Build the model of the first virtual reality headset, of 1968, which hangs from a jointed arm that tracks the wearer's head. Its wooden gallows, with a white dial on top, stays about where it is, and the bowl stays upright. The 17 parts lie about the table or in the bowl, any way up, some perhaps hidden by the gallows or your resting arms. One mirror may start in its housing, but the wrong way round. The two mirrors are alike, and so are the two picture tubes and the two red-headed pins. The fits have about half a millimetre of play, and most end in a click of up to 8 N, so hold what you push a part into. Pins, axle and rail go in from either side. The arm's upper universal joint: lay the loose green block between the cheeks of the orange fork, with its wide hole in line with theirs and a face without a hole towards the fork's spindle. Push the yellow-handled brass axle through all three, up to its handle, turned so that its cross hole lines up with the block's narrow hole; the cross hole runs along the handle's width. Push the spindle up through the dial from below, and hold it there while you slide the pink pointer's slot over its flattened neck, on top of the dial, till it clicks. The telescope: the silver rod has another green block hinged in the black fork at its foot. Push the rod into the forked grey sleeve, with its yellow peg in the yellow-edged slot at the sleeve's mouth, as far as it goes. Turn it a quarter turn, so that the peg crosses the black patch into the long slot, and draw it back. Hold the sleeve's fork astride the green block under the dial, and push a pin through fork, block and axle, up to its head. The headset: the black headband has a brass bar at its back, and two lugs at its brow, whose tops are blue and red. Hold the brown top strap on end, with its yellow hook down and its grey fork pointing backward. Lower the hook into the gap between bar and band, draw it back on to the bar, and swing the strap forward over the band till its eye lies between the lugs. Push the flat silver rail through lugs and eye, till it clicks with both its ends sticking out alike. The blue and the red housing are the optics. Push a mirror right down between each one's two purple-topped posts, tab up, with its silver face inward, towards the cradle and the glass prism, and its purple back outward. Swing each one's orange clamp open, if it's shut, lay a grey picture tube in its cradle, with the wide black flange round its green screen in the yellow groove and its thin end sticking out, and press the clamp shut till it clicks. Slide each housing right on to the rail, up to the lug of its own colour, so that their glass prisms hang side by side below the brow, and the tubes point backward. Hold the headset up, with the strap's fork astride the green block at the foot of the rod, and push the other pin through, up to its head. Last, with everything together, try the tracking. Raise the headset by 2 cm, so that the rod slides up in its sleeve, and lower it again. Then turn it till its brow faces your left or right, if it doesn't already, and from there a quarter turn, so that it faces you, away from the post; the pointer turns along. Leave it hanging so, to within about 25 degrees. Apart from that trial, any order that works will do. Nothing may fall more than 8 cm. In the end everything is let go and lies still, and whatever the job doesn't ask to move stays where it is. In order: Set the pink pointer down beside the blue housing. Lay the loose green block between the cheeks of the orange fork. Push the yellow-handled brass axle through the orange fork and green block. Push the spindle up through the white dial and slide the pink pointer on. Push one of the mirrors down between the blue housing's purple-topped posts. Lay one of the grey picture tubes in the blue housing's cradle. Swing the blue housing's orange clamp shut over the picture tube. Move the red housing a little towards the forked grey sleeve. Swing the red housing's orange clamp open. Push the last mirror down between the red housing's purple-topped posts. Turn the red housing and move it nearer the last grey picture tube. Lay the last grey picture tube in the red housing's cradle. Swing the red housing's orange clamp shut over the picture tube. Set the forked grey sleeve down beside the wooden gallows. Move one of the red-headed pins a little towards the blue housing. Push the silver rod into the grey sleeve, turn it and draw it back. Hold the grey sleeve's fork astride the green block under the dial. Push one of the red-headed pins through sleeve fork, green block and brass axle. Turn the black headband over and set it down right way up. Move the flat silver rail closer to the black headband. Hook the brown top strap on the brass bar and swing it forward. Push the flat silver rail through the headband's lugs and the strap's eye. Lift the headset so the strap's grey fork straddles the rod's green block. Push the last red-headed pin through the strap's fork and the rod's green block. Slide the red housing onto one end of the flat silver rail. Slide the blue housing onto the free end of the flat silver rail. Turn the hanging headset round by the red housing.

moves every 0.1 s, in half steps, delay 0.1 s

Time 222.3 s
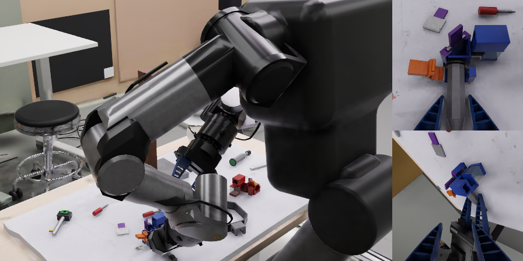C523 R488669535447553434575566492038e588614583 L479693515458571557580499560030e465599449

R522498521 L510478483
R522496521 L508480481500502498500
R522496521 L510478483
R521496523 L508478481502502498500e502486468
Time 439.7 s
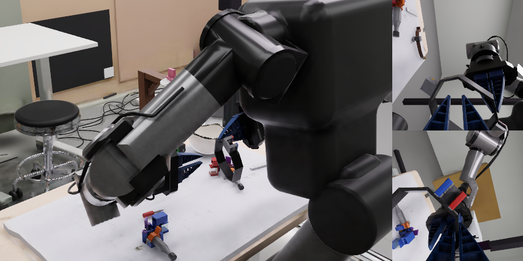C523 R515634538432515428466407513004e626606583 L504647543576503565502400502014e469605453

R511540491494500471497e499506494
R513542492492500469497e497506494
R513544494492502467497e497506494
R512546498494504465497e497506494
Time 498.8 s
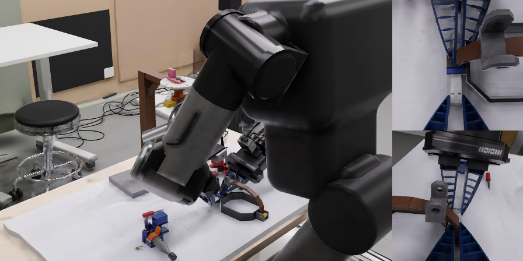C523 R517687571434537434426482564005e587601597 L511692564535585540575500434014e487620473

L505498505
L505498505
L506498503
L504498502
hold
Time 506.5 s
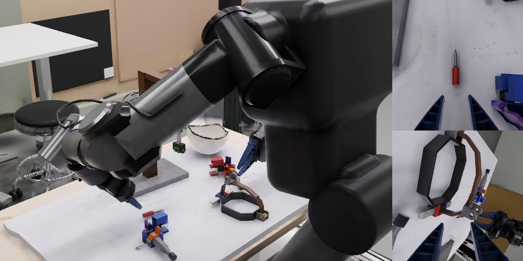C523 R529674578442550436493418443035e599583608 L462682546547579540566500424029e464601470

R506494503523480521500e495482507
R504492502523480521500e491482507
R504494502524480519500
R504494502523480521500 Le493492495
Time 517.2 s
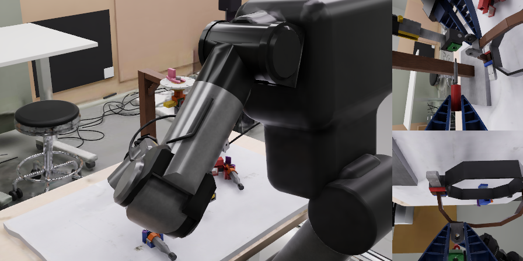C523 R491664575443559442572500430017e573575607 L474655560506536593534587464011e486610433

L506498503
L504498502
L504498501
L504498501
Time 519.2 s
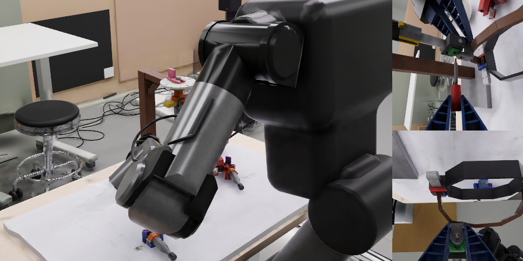C523 R490660575444558442572500430017e573571608 L475655560506536593534587464011e487610433

R499492504
R501490504
R501494504
R501494504
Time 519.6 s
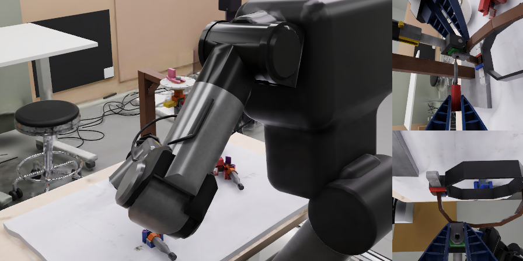C523 R490658575443558442572500430017e574570608 L475655560506536593534587464011e487610433

R501492504
R501490504
R502492502
R500496502
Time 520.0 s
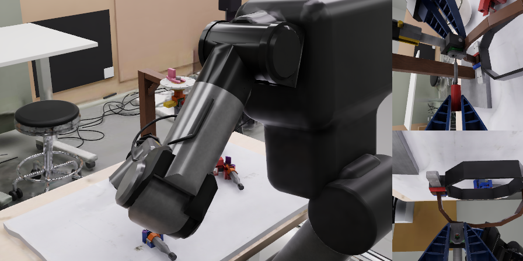C523 R490657575444559442572500430017e574569609 L475655560506536593534587464011e487610433

R499500504
R501502504
hold
hold
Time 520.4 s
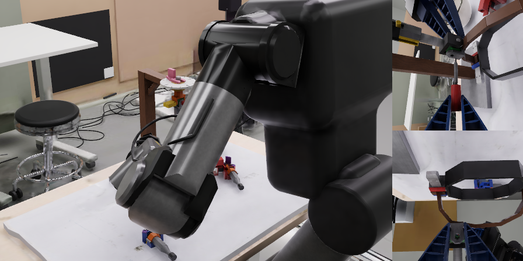C523 R490656575443559442572500430017e574568609 L475655560506536593534587464011e487611433

hold
L498500504502498498490
L497500506503496494490
L499500506501496494490
L501498506
L501498506
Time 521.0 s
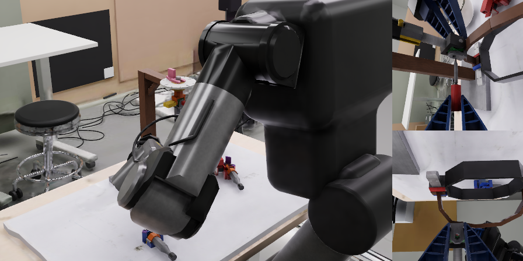C523 R490657575443559442572500430017e574568609 L476655561506535593537586465011e487611434

L503498506
L501498506
L501498506
L501498506
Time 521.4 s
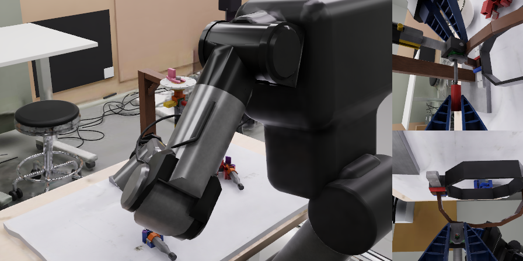C523 R490657575443559442572500430017e574568609 L477655562506535593537586465011e488613434

L503498506
L503498506
L501498504
hold
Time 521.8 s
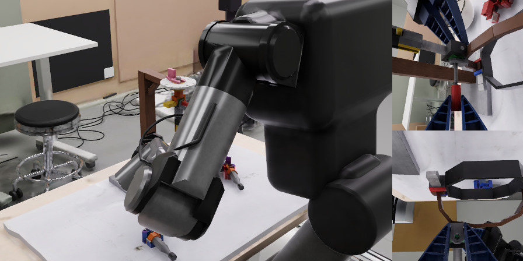C523 R490657575443559442572500430017e574568609 L477655563506535593537586465011e490614435

hold
hold
L503498504
L507498509
L509498509
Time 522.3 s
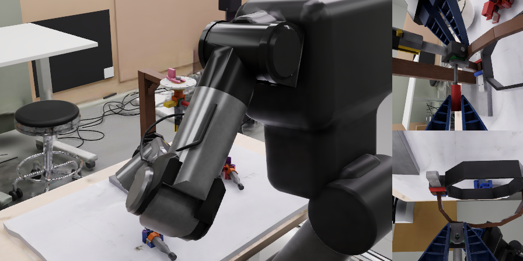C523 R490657575443559442572500430017e574568609 L478655564506535593537586465011e491615436

L507500509
L507498509
L505498507
L505498507
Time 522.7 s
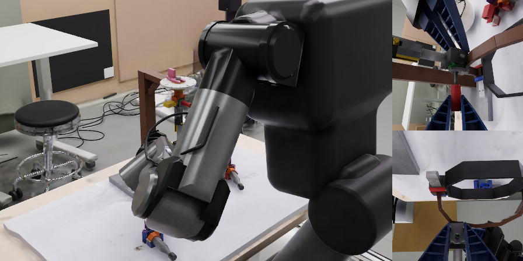C523 R490657575443559442572500430017e574568609 L480655566506535593537586465011e492616437

L505500507
L505500507
L505500507
L505500507
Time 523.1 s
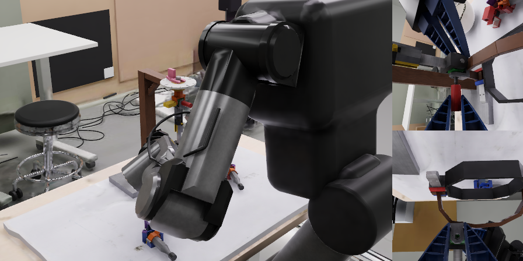C523 R490657575443559442572500430017e574568609 L481655567506535594537586465011e494617438

L505500507
L505500507
L505498507
L503498506
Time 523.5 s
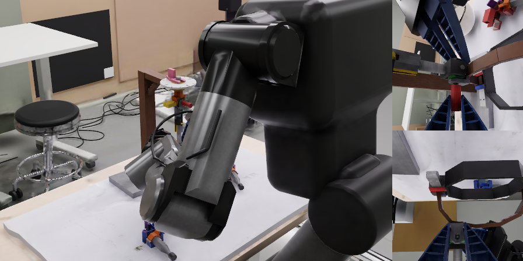C523 R490657575443559442572500430017e574568609 L482655568506535593537586465011e495618439

L501500504
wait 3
R500502500
R500506500
R498506498
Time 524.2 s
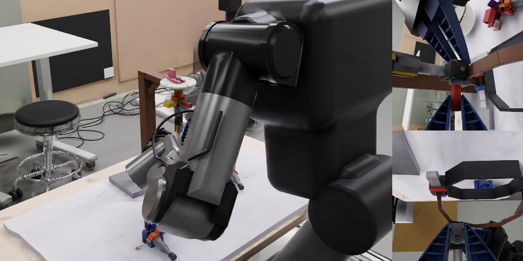C523 R490657576443559442572500430017e574568609 L482655569505535593537586465011e496619440

R498508500
R500510500 L502496502
R500500500 L502496502
R500500500 L502494502
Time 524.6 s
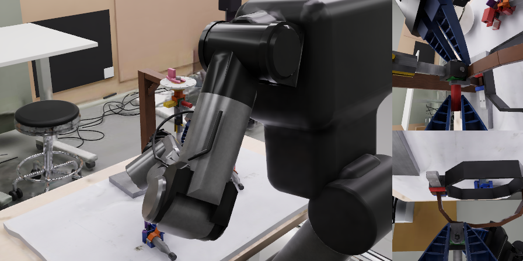C523 R490658575443558442572500430017e574569609 L482655569505536593537586465011e496619440

L502494502
L502496502
L502496502
L502496502502500500514
L502496502502500500512
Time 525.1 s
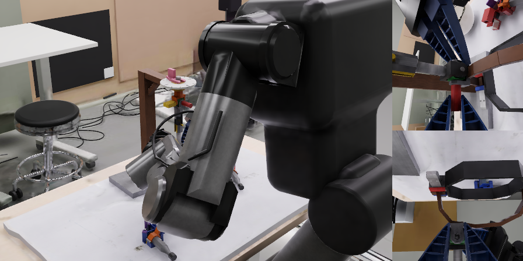C523 R490657575443559442572500430017e574569609 L482655569505535593537586465012e496619440

L502498500500500500509
L497506496
L494504497
L496504498
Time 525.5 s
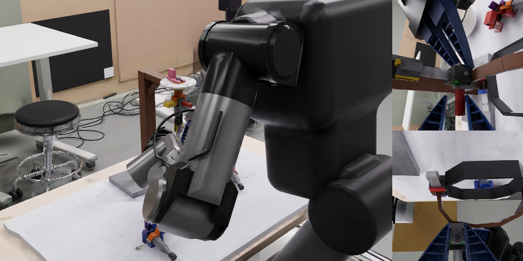C523 R490658575443559442572500430017e574569609 L483654569506535594537586466022e496619440

L496500485
L495496475496500498500
L496492471
L496490471496500498500
L496492469497500496500
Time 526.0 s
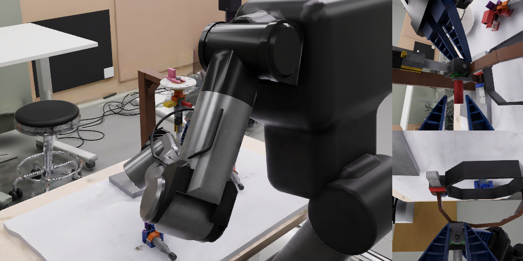C523 R490658575443559442572500430017e574569609 L482653564506537593539585464022e495616436

L496492471
L497496479498502498500
L493506493488502486500
L488512502479504475500
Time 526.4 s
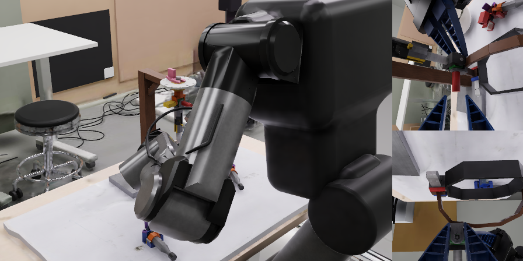C523 R490658575443559442572500430017e574569609 L482653560510540591544580460022e492614434

L480510512477504473500
L478512513475504473500
L480512514475504475500
L480512514477504477500
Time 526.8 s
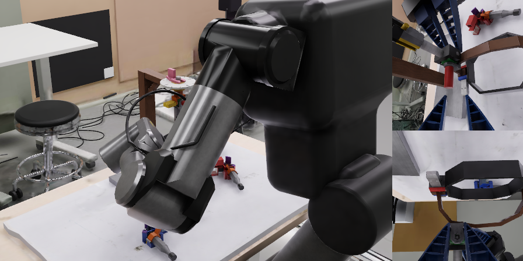C523 R490658575443559442572500430017e574569609 L479656561521551583556563447022e484613440

L487506510486502486500
L489506509488500486500
L491514507482502482500
L489510509482502484500
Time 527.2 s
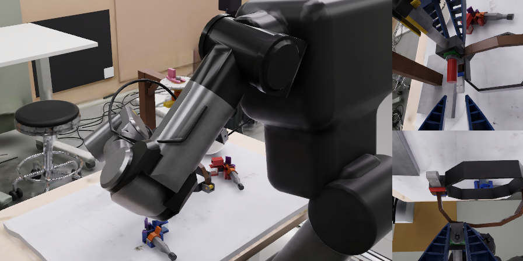C523 R490658575443559442572500430017e574569609 L477658563529558576563548439022e477611448

L491508509484500486500
L493508509483500488500
L493508509485502488500
L495506507487502488500
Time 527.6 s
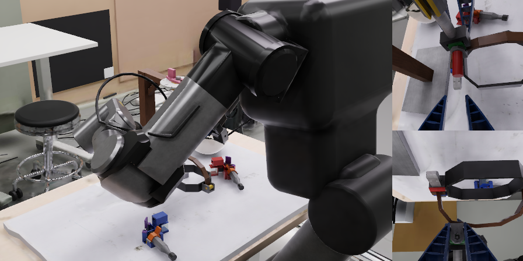C523 R490658575443559442572500430017e574569609 L475660564535564568567533434022e472609455

L495506505487500490500
L495504505489500491500
L495504505489500491500
L495506505489500493500
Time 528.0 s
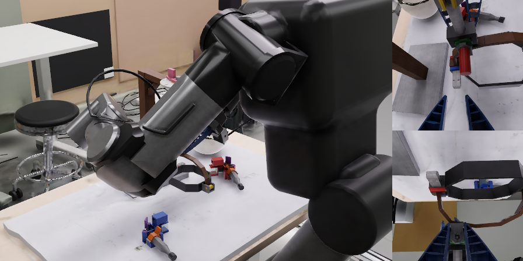C523 R490658575443559442572500430017e574569609 L473662565541567562570521431022e470607462

L497506508489500493500
L497504506491500493500
L498504504491500493500
L498506504489500493500
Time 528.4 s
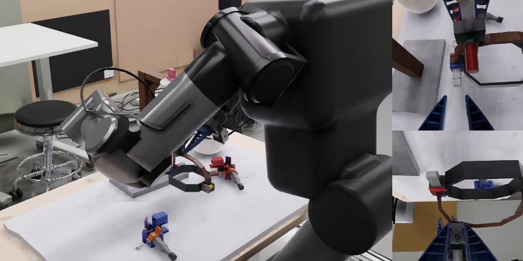C523 R490658575443559442572500430017e574569609 L472663565544569558571514431022e468606467

L497506506489500493500
L495504505489500491500
L495504505489500491500
L497504506491500493500
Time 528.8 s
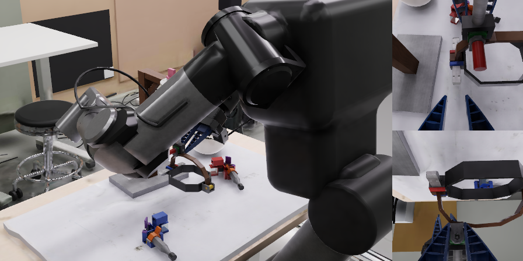C523 R490658575443559442572500430017e574569609 L471664566548570553571504430022e467604472

hold
Le494490503
Le494492501
hold
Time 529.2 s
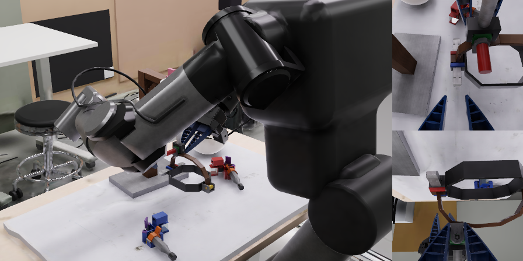C523 R490658575443559442572500430017e574569609 L471665567550570551572500430022e466603476

hold
hold
hold
hold
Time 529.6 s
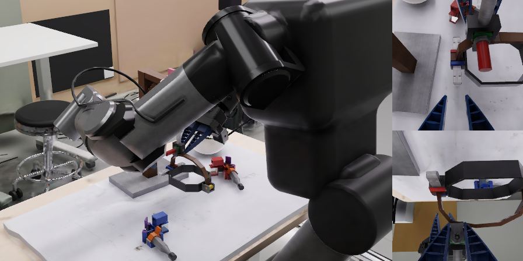C523 R490658575443559442572500430017e574569609 L471665567550571550571500430022e466602476

hold
hold
hold
L500502502
L502506502
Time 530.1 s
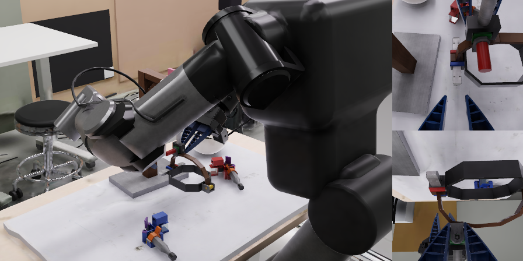C523 R490658575443559442572500430017e574569609 L471665567550571550571500430022e466602476

L505508505
L507508505
L506508503
L505508505
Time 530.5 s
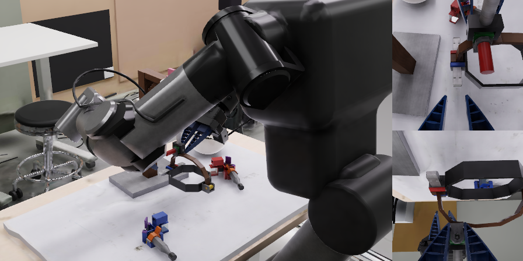C523 R490658575443559442572500430017e574569609 L472666567550571551571500430022e466603476

L505510505
L505510505e496494503
L505508505e496494501
L504508501
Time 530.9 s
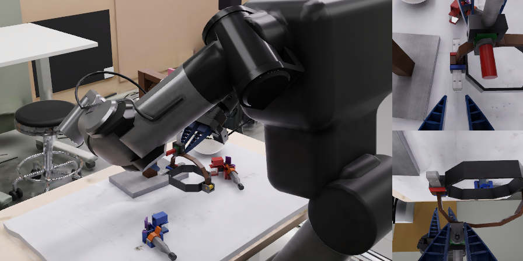C523 R490658575443559442572500430017e574569609 L473667568550570551571500430022e466603477

L504508502
L506510503
L505510505
L504508502
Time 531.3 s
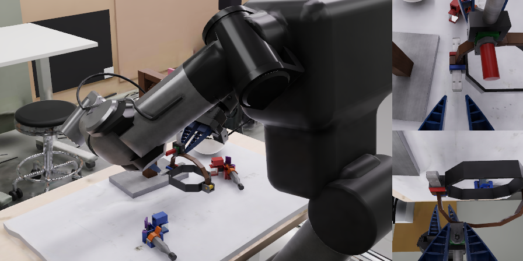C523 R490658575443559442572500430017e574569609 L474669569550571551572500430022e467603478

L506506503
L505508505
L507510505
L505508505
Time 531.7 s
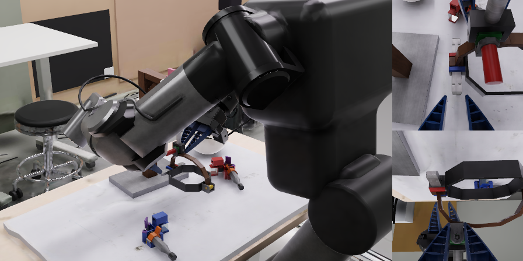C523 R490658575443559442572500430017e574569609 L475670570550571551572500430022e467603479

L505508505
L505508505
L505508505
L503506504
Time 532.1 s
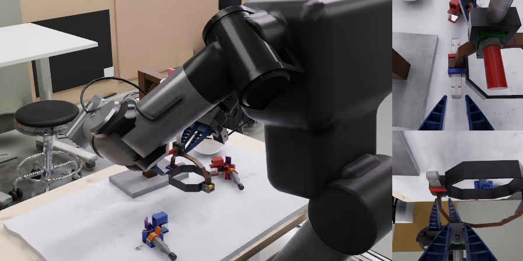C523 R490658575443559442572500430017e574569609 L475672571550571551572500430022e468604480

L505506505
L505508505
L505508505
L505508505
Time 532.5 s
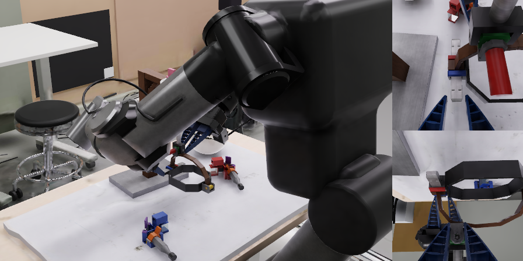C523 R490658575443559442572500430017e574569609 L476673571550571551572500430022e468604481

L505508505
L505508505
L505506505
L504502502
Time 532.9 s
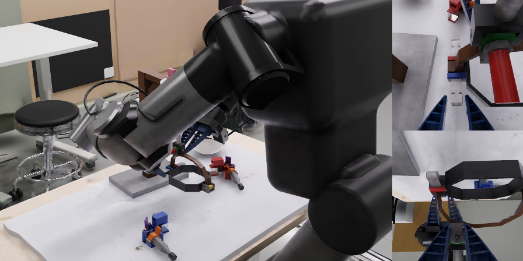C523 R490658575443559442572500430017e574569609 L477674572550571551572500430022e469604481

hold
hold
hold
L500502500500500500478
L500500500500500500478
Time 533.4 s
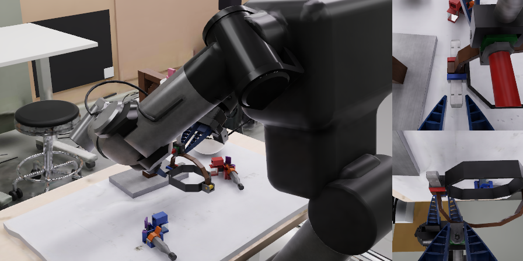C523 R490658575443559442572500430017e574569609 L477674572550571551571500430014e469605482

L500500500500500500488
L500500500500500500487
L500500500500500500487
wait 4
R500500500500500500514
R500500500500500500508
R500500500500500500506
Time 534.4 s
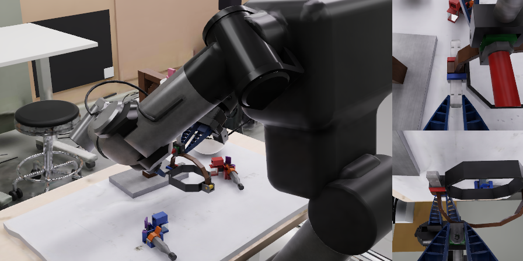C523 R490658575443559442572500430022e574569609 L477674572550571551571500430014e469605482

hold
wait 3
R523476523
R548450549
R535462543
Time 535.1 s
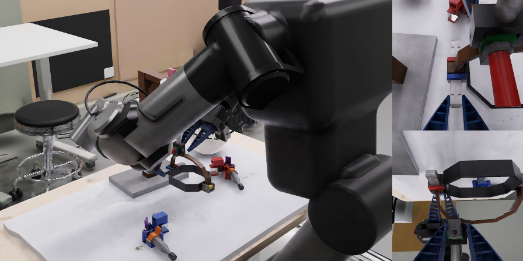C523 R493655578444559442572500430025e576567609 L477674572550571551571500430014e469605482

R508486515
R501498496
hold
hold
